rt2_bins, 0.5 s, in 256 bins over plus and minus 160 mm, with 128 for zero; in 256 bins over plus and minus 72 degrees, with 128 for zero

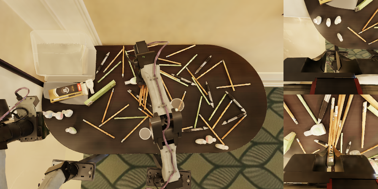R 430 -75 56, 7 4 -100, 2 -100 -4, 12. L 173 311 173, 25 3 -97, 12 -99 0, 36. Camera 195 -85 822, 24 2 -97, 8 -100 0

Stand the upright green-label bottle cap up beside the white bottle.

0 127 128 127 128 128 128 223 128 128 128 128 128 128 147
